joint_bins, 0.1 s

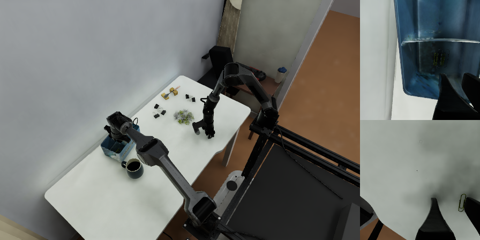R joints 26 134 -51 4 17 -29, 247 -176 14, -8 -4 -100, 76 -65 -3, 42. L joints -8 154 -140 1 64 71, 570 216 128, 24 -4 -97, -96 -17 -23, 25. Camera -98 575 1120, 38 -51 -77, -80 -60 0

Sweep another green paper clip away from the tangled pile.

136 128 129 128 129 135 107 123 125 136 128 129 128 67
